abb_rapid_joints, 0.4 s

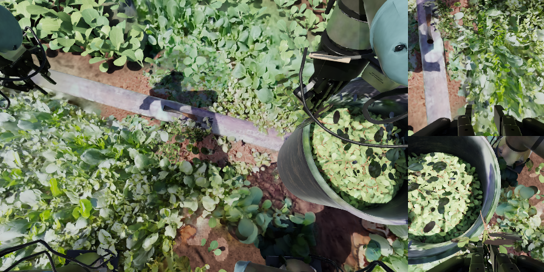R joints 80 -100 93 -77 -95 -39, 398 -261 721, -13 -7 -99, -51 86 1, 13. L joints 94 -80 93 -98 -99 -61, 529 430 595, -7 -16 -99, -91 42 0, 33. Camera 166 -50 1135, 37 3 -93, 3 -100 -2
T_ROB_R: MoveAbsJ [80.4,-100.1,93.5,-77.0,-95.2,-39.4], vmax, fine, tool0;
T_ROB_R: g_MoveTo 13.0;
T_ROB_L: MoveAbsJ [93.7,-79.6,92.7,-98.5,-99.0,-60.7], vmax, fine, tool0;
T_ROB_L: g_MoveTo 33.5;

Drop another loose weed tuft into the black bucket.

T_ROB_R: MoveAbsJ [59.1,-103.6,100.4,-82.6,-97.3,-60.8], vmax, fine, tool0;
T_ROB_R: g_MoveTo 0.2;
T_ROB_L: g_MoveTo 33.0;
